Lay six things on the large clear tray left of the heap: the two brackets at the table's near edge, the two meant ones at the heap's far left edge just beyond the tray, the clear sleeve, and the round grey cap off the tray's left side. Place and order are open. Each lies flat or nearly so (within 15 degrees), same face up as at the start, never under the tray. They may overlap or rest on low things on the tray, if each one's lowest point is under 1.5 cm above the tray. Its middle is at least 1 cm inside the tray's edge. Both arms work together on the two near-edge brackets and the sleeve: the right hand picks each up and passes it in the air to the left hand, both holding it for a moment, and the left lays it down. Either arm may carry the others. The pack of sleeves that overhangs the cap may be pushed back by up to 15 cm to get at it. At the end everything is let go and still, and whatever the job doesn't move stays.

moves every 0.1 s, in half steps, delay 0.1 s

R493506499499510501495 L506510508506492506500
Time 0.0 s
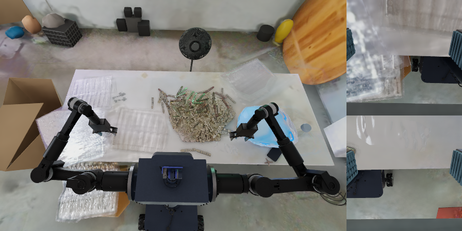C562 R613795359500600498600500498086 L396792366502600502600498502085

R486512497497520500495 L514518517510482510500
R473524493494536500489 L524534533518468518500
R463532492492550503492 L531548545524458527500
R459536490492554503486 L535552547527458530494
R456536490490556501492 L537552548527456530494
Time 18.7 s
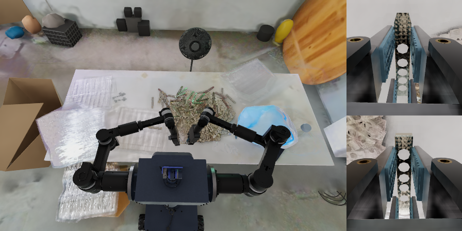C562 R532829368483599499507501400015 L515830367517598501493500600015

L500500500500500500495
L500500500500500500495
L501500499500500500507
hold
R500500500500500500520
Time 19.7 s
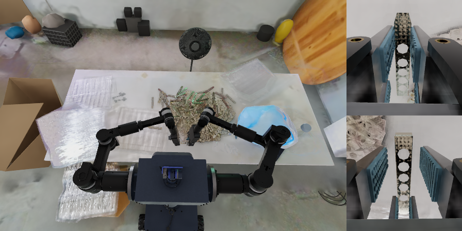C562 R532829367483598499508500400033 L513830366517598501494500600014

R564482501500504500508 L426502517500504500500
R595484499500506500508 L400504535500506500500
R616496494500510500519 L391506550500506500500
R626508490500514500515 L393508559500510500500
R627512489500514500523 L393508562500510500500
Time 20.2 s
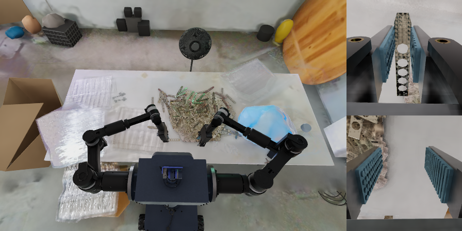C562 R558826366483599500502501400051 L488831376517599501501499600014

R627510489500514500515 L391508561500508500500
R630510489500516500522 L393508559500508500500
R630512489500516500515 L394508561500508500500
R627512486499514501515 L417520547499506499500
R627512486499514501508 L439534533
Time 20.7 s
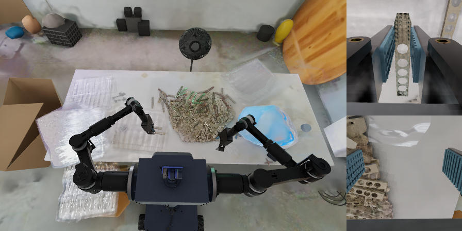C562 R592830363483598502491501400079 L461834391517598499511499599014

R626510487500516500505 L470548516
R626510487500516500500 L493558504
R595508490500512500500 L500544500
R562506491500508500500 L501526499
R530502496 L500510500
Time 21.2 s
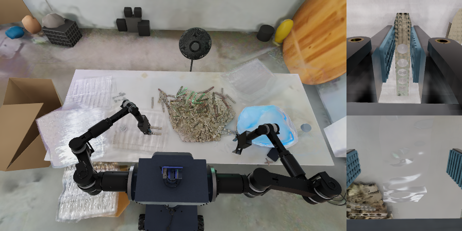C562 R618832360482598504481501402082 L458845393518598498511500599014

R507500499
hold
hold
R496512501 L500500500500502500521
R492524503500502500500 L500500500500502500521
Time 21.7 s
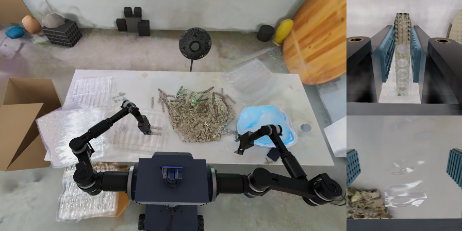C562 R620833360483598504480501402082 L458846393518598498511500599019

R483544500500504500500 L500500500500500500516
R477560500499504499500
R484550499 L500488500
R490534499 L500476500
R494528500500500500495 L497454500
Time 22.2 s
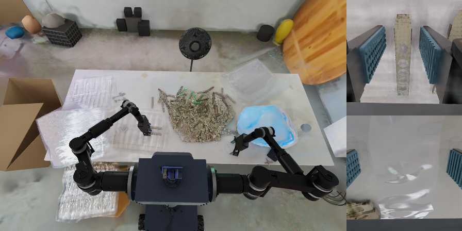C562 R616845360483599504478500402082 L458844393518598498512500599033

R497526500500500500495 L497436500
R499514499500500500495 L499448501
R499504499500500500495 L499466501
R499500501500500500495 L499484501
R499500501500500500495 L500496500
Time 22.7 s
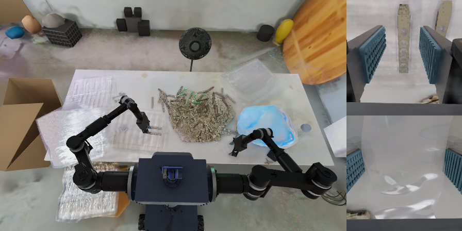C562 R615848360483599504478500402072 L457833393518598498512500599033

R500500500500500500495
R500500500500502500495
R500500500500500500495
R500500500500500500495
R500500500500500500495
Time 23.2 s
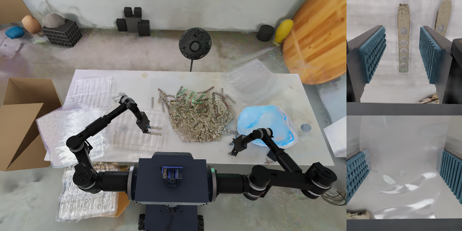C562 R615848360483599504478500403065 L457833393518598498512500599033

R500500500500500500495
R500500500500500500495
R500500500500500500495
R497484500500500500495 L514494492500498500508
R496470499500500500507 L528488480500496500508
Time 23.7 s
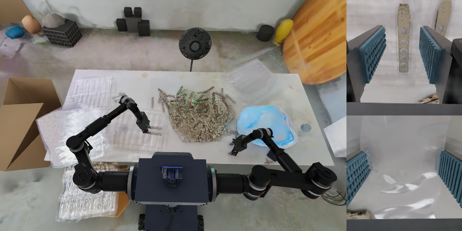C562 R615847360483599504478500402063 L458832392518598498510500599035

R487446501 L555478462501494501524
R482426501 L578470448501490501521
R448442507501494501500 L588466441500490500533
R418464511501490501500 L588466438500490500522
R394480513500488500500 L589464439500492500520
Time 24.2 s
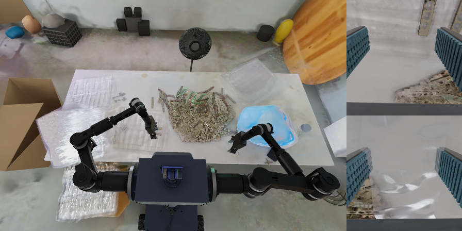C562 R604833361483598504480500402063 L478824379517598500499500600074

R383490513500486500500 L589464439500492500510
R376492511500484500500 L588474449501492501506
R376492511500484500500 L586482459501494501500
R374494510501484501500 L585494475
R374494510501484501500 L582504489
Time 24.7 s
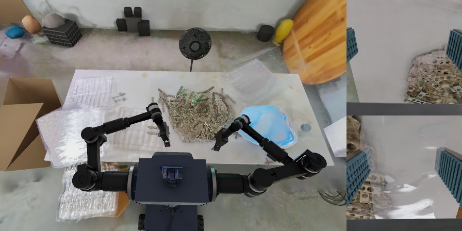C562 R572831364482598501492500400063 L501818367517599501492500600082

R374494510500484500500 L561506496
R376492511500486500500 L540504497
R377492510500486500500 L518502499
R378494509500484500500 L504500499
R409496506500488500500
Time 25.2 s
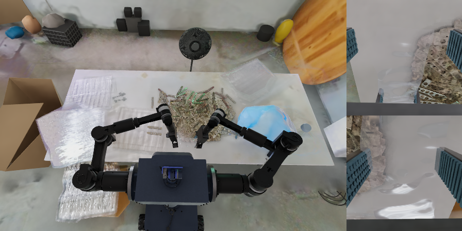C562 R539830367482598499505500400063 L511819367517599502493499600082

R441496503500494500500
R472498500
R493500499
hold
hold
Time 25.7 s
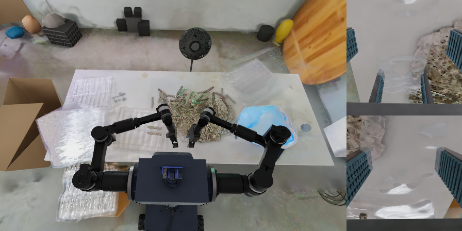C562 R531829367482598499508500400063 L511819367517599502493499600082

L503510500
L504518501
L507534501
L510548501
L508542500499500499495
L504530499499500499495
